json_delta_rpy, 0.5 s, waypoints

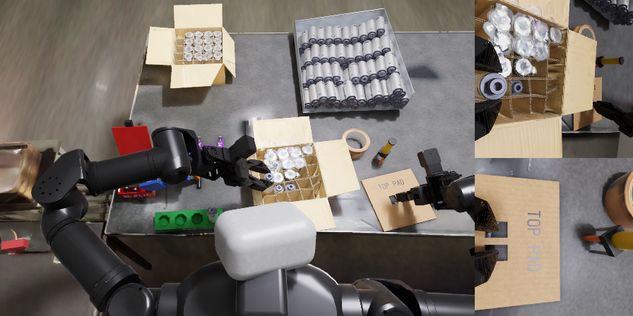R 391 -515 47, 33 9 -94, 25 -97 0, 22. L 391 -52 189, 11 -75 -65, -98 -18 5, 32. Camera -38 29 1153, 46 2 -89, 1 -100 -1

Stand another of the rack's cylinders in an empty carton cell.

{"right": {"position": {"x": 0.7, "y": -0.1, "z": 0.1}, "rotation": {"roll": 0.2, "pitch": -0.4, "yaw": 0.0}, "grip": 0.22}, "left": {"position": {"x": -4.5, "y": 1.6, "z": -37.2}, "rotation": {"roll": 0.4, "pitch": -2.1, "yaw": 0.0}, "grip": 0.00}}
